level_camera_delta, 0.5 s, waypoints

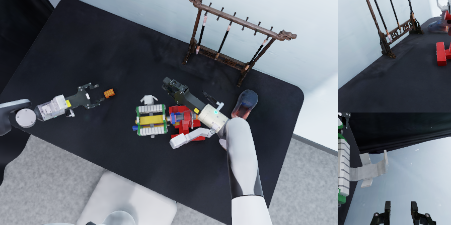R -4 738 270, -78 -1 62, 11 -99 13, 32. L -274 913 300, 80 37 47, 37 30 -88, 47. Camera 1029, 0 97 24, 100 0 0

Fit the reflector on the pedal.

R500500500500500500501 L473550506476495499501
